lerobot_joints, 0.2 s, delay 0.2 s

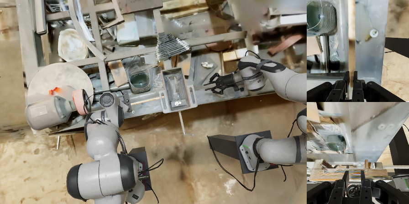R joints -11 15 21 -144 79 130 26, 405 -161 87, -3 81 -59, -100 -4 0, 27. L joints -41 3 40 -160 -1 162 86, 380 401 52, 0 2 -100, -100 -6 0, 12. Camera 230 204 1361, 11 -2 -99, -17 -99 0
{"right_j1.pos": -11.5, "right_j2.pos": 15.1, "right_j3.pos": 20.7, "right_j4.pos": -144.3, "right_j5.pos": 78.7, "right_j6.pos": 130.3, "right_j7.pos": 26.4, "right_grip.pos": 30, "left_j1.pos": -40.7, "left_j2.pos": 3.0, "left_j3.pos": 39.6, "left_j4.pos": -159.8, "left_j5.pos": -1.2, "left_j6.pos": 161.9, "left_j7.pos": 85.8, "left_grip.pos": 13}

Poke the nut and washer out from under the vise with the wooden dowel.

{"right_j1.pos": -11.5, "right_j2.pos": 15.1, "right_j3.pos": 20.7, "right_j4.pos": -144.3, "right_j5.pos": 78.7, "right_j6.pos": 130.3, "right_j7.pos": 26.4, "right_grip.pos": 30, "left_j1.pos": -40.9, "left_j2.pos": 1.4, "left_j3.pos": 39.6, "left_j4.pos": -160.8, "left_j5.pos": -0.9, "left_j6.pos": 161.9, "left_j7.pos": 85.4, "left_grip.pos": 0}
